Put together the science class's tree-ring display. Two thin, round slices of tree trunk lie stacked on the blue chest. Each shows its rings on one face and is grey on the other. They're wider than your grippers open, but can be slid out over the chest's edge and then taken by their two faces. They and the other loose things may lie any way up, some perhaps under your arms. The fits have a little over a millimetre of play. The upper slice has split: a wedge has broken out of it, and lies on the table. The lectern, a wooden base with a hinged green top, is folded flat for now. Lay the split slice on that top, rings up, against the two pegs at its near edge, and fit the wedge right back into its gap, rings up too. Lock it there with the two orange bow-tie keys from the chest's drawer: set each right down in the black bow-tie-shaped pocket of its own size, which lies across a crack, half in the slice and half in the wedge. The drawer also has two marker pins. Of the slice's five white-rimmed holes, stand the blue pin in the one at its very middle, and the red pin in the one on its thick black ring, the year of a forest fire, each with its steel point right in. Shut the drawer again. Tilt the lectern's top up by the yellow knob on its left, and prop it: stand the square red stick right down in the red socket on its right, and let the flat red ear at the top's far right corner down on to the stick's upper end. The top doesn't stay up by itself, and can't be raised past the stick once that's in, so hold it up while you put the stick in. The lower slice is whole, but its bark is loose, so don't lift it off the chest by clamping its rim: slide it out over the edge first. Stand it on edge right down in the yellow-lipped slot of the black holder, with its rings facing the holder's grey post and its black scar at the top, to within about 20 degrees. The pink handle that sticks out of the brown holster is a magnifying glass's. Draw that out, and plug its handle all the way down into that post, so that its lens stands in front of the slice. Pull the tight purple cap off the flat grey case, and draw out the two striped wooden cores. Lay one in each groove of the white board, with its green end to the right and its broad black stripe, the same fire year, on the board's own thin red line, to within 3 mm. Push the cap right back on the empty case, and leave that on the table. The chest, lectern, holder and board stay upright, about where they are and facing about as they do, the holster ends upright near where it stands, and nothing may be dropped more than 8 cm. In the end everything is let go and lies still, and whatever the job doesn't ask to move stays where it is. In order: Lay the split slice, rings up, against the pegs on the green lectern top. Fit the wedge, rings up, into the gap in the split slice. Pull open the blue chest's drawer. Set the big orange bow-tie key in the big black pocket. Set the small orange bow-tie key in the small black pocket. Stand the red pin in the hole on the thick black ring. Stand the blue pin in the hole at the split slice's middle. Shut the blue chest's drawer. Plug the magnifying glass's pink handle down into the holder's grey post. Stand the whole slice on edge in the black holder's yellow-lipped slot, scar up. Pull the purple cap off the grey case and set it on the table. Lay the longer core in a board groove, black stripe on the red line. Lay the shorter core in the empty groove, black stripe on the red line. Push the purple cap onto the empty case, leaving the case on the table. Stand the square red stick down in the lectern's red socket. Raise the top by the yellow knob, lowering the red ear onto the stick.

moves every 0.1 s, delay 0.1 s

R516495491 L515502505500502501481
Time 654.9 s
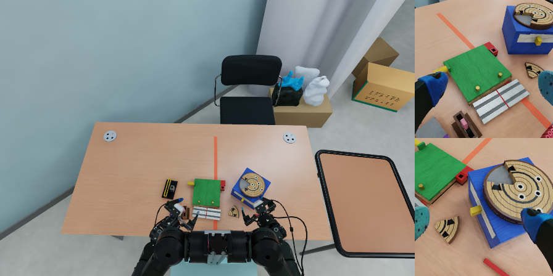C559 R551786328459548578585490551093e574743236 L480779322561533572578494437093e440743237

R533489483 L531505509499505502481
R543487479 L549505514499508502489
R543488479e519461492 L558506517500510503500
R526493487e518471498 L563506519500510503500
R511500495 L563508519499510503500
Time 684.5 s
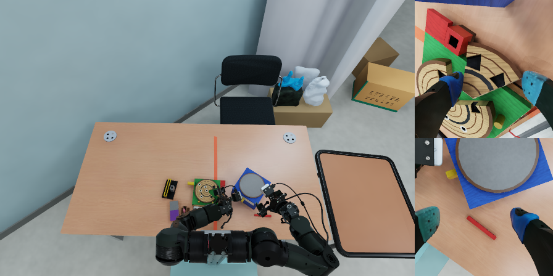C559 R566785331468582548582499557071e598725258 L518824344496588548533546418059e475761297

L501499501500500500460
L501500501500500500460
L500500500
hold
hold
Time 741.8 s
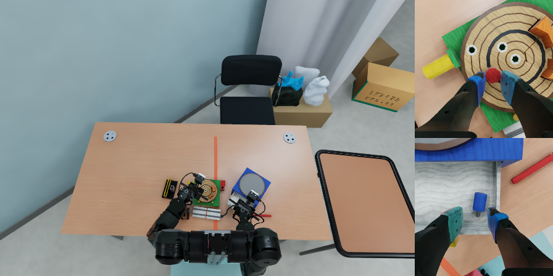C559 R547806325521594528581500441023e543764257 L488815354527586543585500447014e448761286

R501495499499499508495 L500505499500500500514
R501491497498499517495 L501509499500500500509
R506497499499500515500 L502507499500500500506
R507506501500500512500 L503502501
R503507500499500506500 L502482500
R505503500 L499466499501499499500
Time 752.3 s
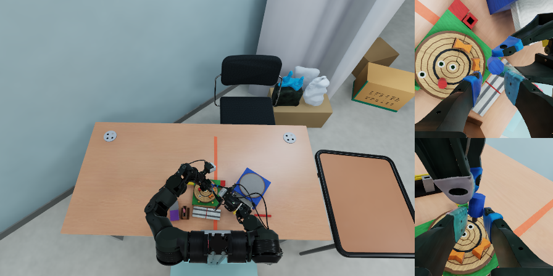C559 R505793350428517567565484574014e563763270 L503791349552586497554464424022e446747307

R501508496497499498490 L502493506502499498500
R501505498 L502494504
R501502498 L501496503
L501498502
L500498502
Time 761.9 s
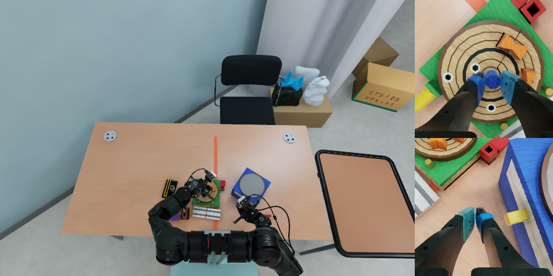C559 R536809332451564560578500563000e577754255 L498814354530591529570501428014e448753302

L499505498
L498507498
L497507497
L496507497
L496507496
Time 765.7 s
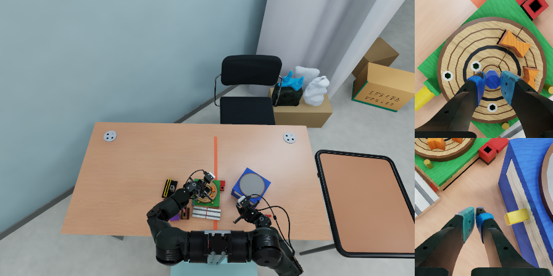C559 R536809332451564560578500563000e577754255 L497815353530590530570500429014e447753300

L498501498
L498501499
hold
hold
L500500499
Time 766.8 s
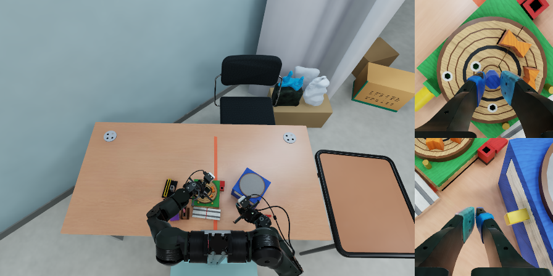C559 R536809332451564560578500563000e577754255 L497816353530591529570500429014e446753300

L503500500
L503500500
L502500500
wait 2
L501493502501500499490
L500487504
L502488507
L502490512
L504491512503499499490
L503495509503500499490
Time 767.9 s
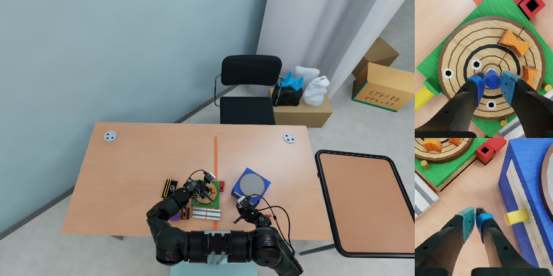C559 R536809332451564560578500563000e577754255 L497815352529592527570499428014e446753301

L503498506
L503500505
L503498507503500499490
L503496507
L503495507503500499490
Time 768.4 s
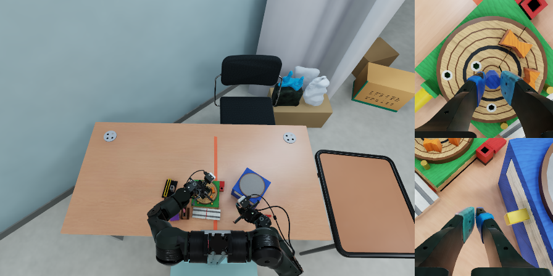C559 R536809332451564560578500563000e577754255 L497816352528592527570499428014e447753301

L503494508503500499490
L503494508503500499490
L503494508503500499490
L503495506
L502496504
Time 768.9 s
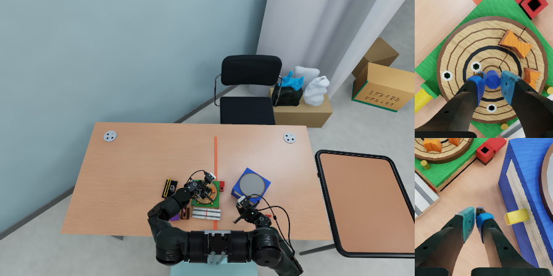C559 R536809332451564560578500563000e577754255 L497816352528592527570500428014e447753301

L501498502
L501498502
L500499502
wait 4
L499498499502500499490
L498496498503500499490
L499499497
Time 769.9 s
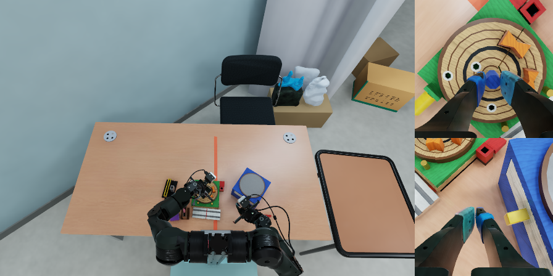C559 R536809332451564560578500563000e577754255 L498814353529591530569501428014e447753301

L499504497
L500505498
L499505498
L499504497
L499503497
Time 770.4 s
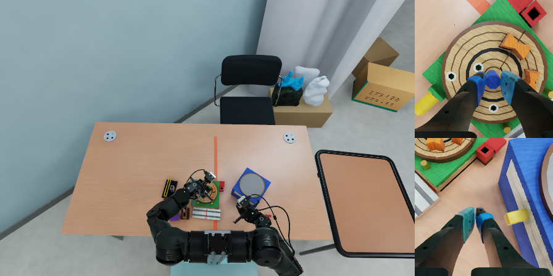C559 R536809332451564560578500563000e577754255 L498814354530590532569502428014e446753301

L500503497
L500503497
L499503497
L499503497
L499502498
L499502498
L499502498
L500502498
L500502498
L500502498
L500502499
L500502499
L499502499
L499502499
L498495501
L498489503500499500490
L500488504
L501489505
L501494504
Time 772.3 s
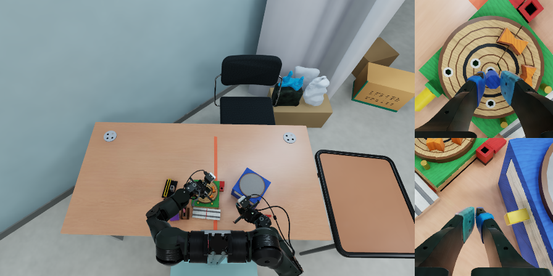C559 R536809332451564560578500563000e577754255 L497814352529591529569501428014e446753300

L500499502
L500502502
L501501502501500500490
L500499502
L501497503
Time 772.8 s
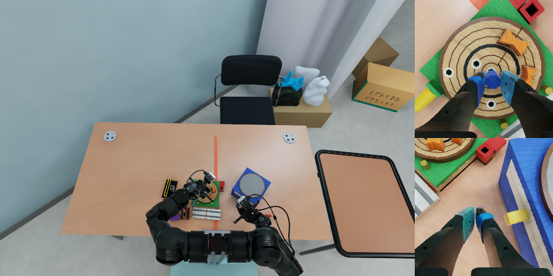C559 R536809332451564560578500563000e577754255 L497814353529591530570501428014e446753300

L502496503
L501496504
L502496504
L501497503
L501498501
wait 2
L499494502499500503490
L499488503498500504490
L502492503
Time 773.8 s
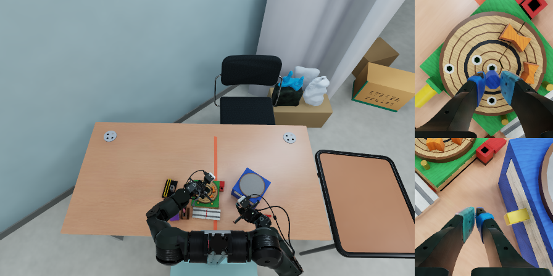C559 R536809332451564560578500563000e577754255 L496813352526592529570502429014e446753301

L503501500
L500504499
L501502499
L500502498
L501501498
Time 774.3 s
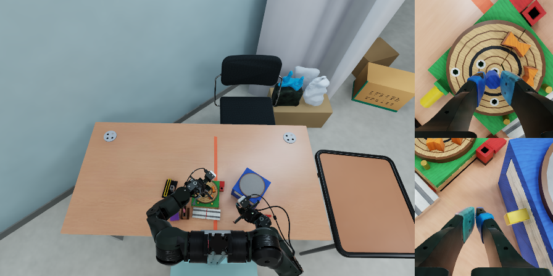C559 R536809332451564560578500563000e577754255 L497812354526592530570503428014e447752302

L501501498
L501501498
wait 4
L502501501498500501490
L503501502497500502490
L502500502
L500498503
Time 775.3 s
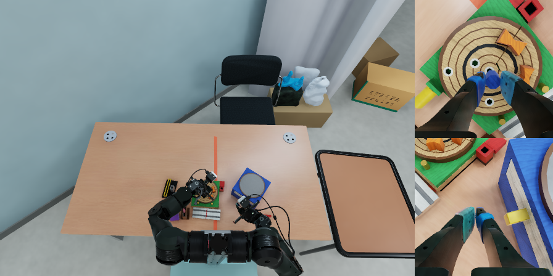C559 R536809332451564560578500563000e577754255 L498813353525593527570502428014e448752302

hold
hold
L499502501
L499505501
L500506500
L501505499
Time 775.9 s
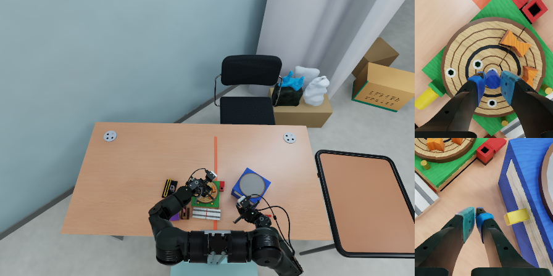C559 R536809332451564560578500563000e577754255 L497814354525593526570502429014e448752303

L501504499
L500504498
L500503499
hold
hold
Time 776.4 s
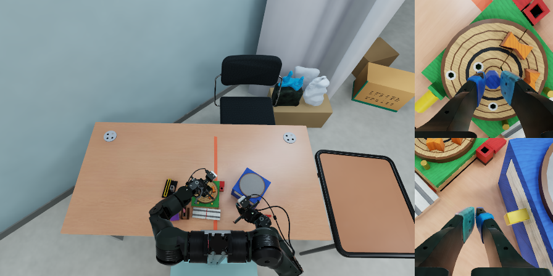C559 R536809332451564560578500563000e577754255 L498814354525593527570502429014e449752303

hold
L500501498
L499500497
L499501497
L500501496
L500501496
L500501497
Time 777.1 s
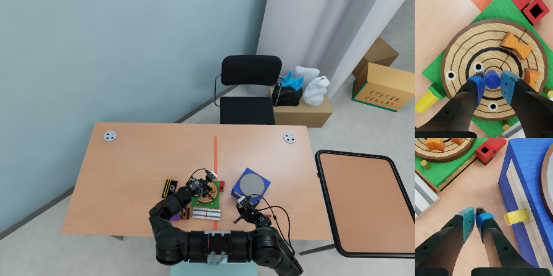C559 R536809332451564560578500563000e577754255 L498814354525593528570503428014e449752303

L500501498
hold
hold
L500503500500500500514
L501507499499500500509
L501505499499500500505
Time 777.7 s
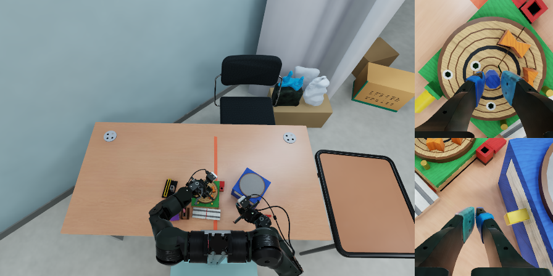C559 R536809332451564560578500563000e577754255 L498815353525593527570502428019e449753302

L501503499
L499483500501499500500
L496466499502497499500
L483463482504487497500
L470470464506476497500
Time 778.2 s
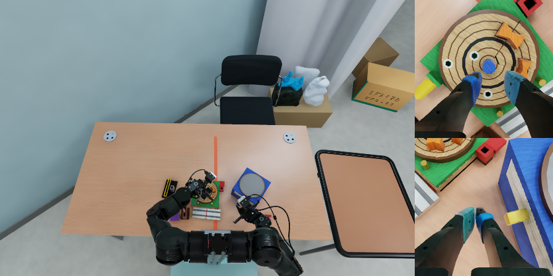C559 R536809332451564560578500563000e577754255 L495809351523593529574502433022e445752299

L463480450505472497500
L466484447506472495500
L463492450507470495500e476493437
L462502449506469496500e495500417
L470514462502476497500
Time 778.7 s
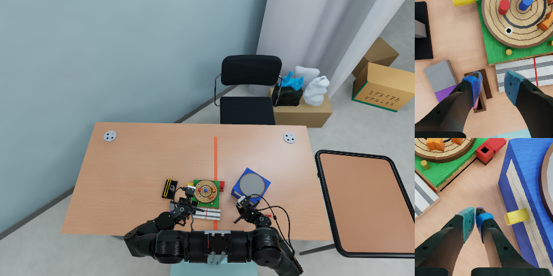C559 R536809332451564560578500563000e577754255 L476802329508588548598502479022e428748275

L475521475501480498500
L486515488500490499500e511504473
L495506497500496500500e507503488
L498500501
hold
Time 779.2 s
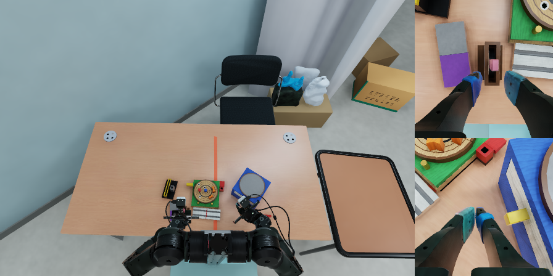C559 R536809332451564560578500563000e577754255 L469807321500586550600499500022e432750258

hold
L500504504
L501507507
L501508507
L502506507e515510492
L502506506501501500500e517511489
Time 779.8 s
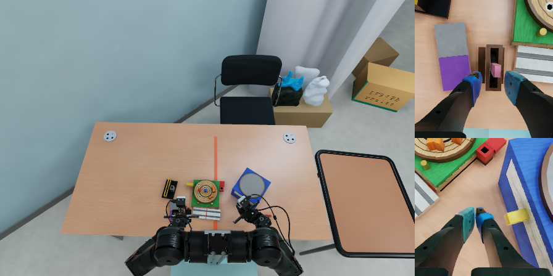C559 R536809332451564560578500563000e577754255 L469809323500586550600500501022e433752258

L500505503
L499506500
L500506502
L500505503e514507492
L500503502e513506492
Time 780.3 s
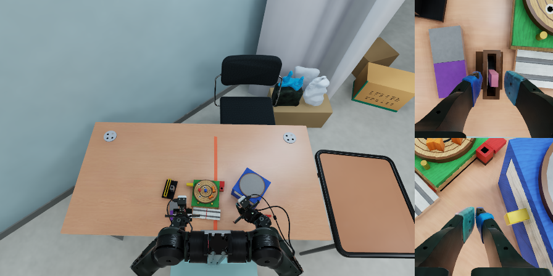C559 R536809332451564560578500563000e577754255 L469812324500586551600500500022e438755256

hold
L499502498499500500479
L500501499499500500479
L500500499499500500492
L500500500500501500495
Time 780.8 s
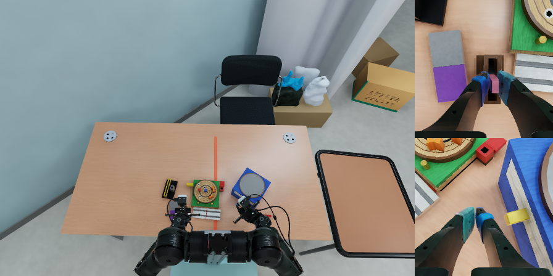C559 R536809332451564560578500563000e577754255 L469812325500586552600500501007e441756254

L500500500500501500495
L500500500500500499495
hold
hold
hold
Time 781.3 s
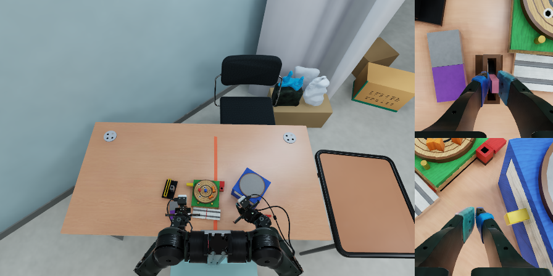C559 R536809332451564560578500563000e577754255 L470812325501586551600499500007e441756254

hold
R488493501494502505540 L499486500
R477486503487505511540 L499471500
R466475507482507517540 L500459505502500500495
R462472507478508520532 L501456507504500500495e506502496
R461471508478508520519 L509466506513499494495e518501475
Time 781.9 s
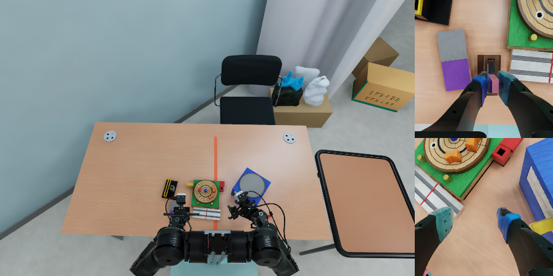C559 R528805331445569548580527553048e573757258 L469802324500587549600500500007e439754253

R461472507477507520507 L516476505522496486495
R462473507476508520500 L518488498524496483495
R462474507476508520500 L516490500527495483495
R462474506476508520500 L517491500527495482495
R462475505475508519500 L518494499527495482495
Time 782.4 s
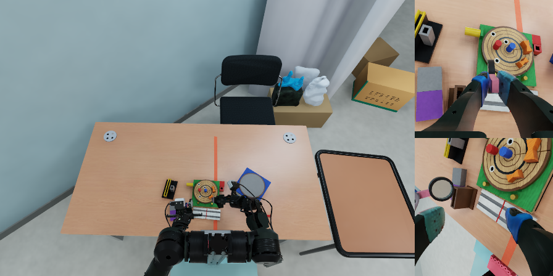C559 R508792333427563527568571519061e562764268 L477789328515555582597474499007e447751238

R464485506482506514500 L518492501528495482495e525503491
R466496506488504510500 L519491502528496482495
R479501502493502505500 L516493502524496485495
R492501500497500502500e505499505 L514494503521497487495
Re510499503 L509497503512499493495
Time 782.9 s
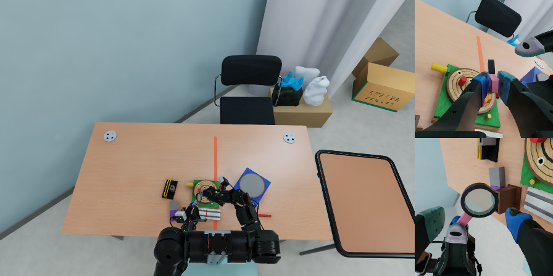C559 R493787335417553518553584495061e551766275 L484784328517504598586450488007e457752235

R502502499 L504501502503500498495
L501498501
L501497502
L501497502
L501497501
L501498501
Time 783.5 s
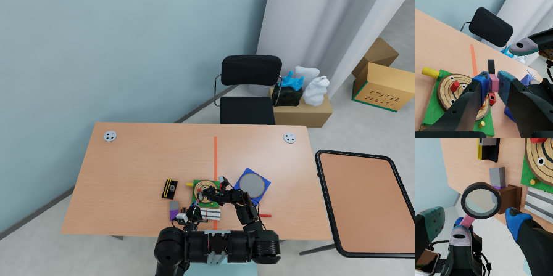C559 R494787335418554518554584495061e553765275 L486785328516498599584448485007e459754237

L501498501
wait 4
R496504501
R493507502499500500500
R493508501
R493506502499499501500
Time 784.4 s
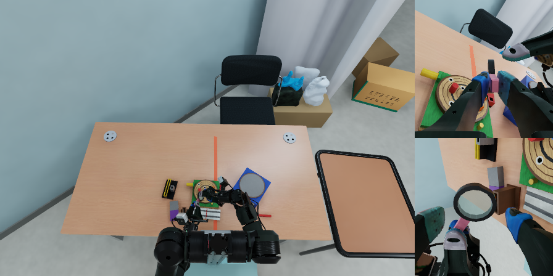C559 R493789335418554518554584493061e553765276 L486784329516498599584447485007e459754237

R494506502
R495504502e502499506
R494502501e502499506
R494504501
R496504501
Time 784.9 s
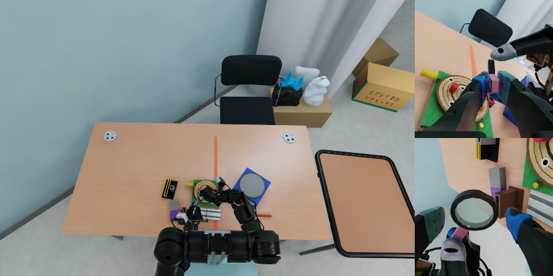C559 R490791336417554517553584493061e552765277 L486784329516498599584447485007e459754237

R498502501
R498499501
R498499501500499500460
R498499500500499500460
R499500501500500500460
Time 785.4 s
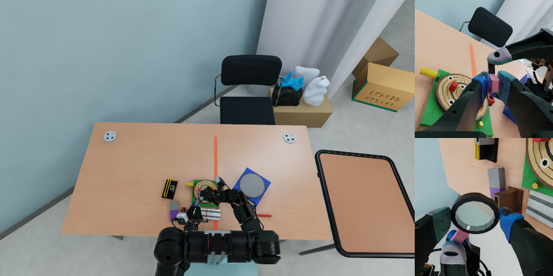C559 R489791336417554516553584493048e552765278 L486784329517498599584447485007e459754237

R499501500500500500460
R499501500500500499460
hold
hold
hold
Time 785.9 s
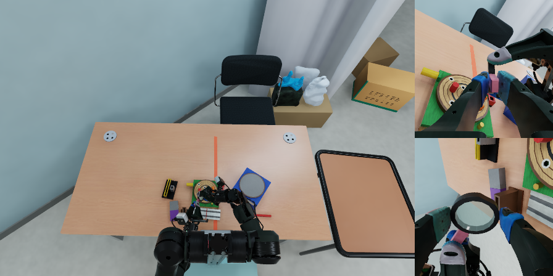C559 R489791336417554516553584493048e552765278 L486784329516498599584447485007e459754237

hold
L500500500500500500514
L500500500500500500509
L495499485498501501505
R499498500 L489501470496501503500
L480493480485509507507
L472485499475515511507
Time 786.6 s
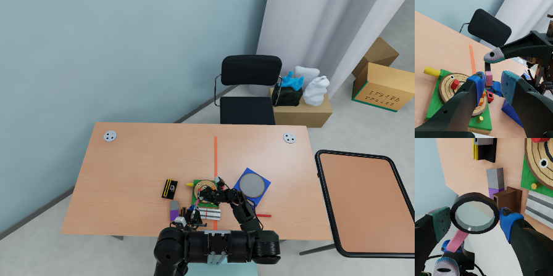C559 R489792336418555516554584493048e552765278 L484783322520504598584448485017e455750234

R502500498508497500490 L476474512477517513500
R505501496517495498490 L490478514478518513500
R507503492524493497490 L500486513477518513500
R506502491529491497490 L504491512476518513500
R505501491530490497490 L508492513477518513500
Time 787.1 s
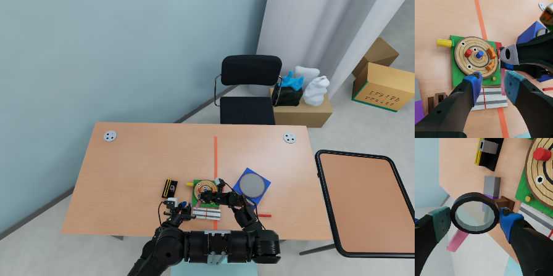C559 R490792336418551525556581520048e555765274 L478778326542552574588458479021e434740241

R504500491530490498490 L509496513476518514500
R504500491530491498490 L522503513476518513500
R505502490529491497490 L531509515476517513500
R504502491525492497490 L535516513479514510500
R504502493520493498490 L534520513484511508500
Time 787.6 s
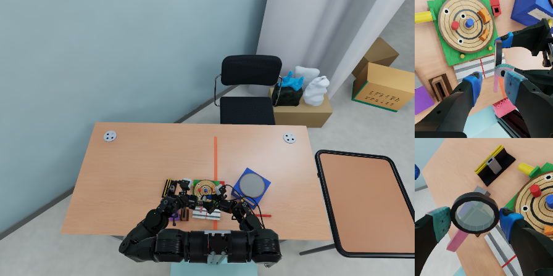C559 R493792333415537537552553567048e562764268 L487779331544583533588466467021e428748273

R503502495510496499490e511496501 L518513508492505504500
R502503497e508497503 L503507501496500502500e501497510
R501502498 L498503499e496495503
L497502499
L497502499
